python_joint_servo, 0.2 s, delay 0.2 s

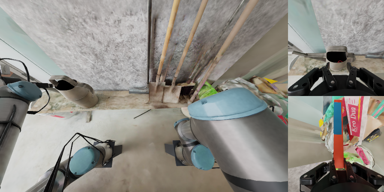R joints 15 -104 150 -185 -69 -113, 329 -661 308, 52 -59 -61, -49 38 -79, 33. L joints 120 -107 118 -132 -107 206, 384 600 425, 57 0 -82, 0 -100 0, 67. Camera 77 5 851, 48 -1 -88, -2 -100 1
right.servo_j([0.262, -1.821, 2.616, -3.229, -1.212, -1.976])
right.gripper.move(0.033)
left.servo_j([2.098, -1.868, 2.060, -2.300, -1.865, 3.588])
left.gripper.move(0.067)

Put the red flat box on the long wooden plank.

right.servo_j([0.540, -2.391, 2.541, -2.365, -1.298, -1.927])
right.gripper.move(0.000)
left.gripper.move(0.066)
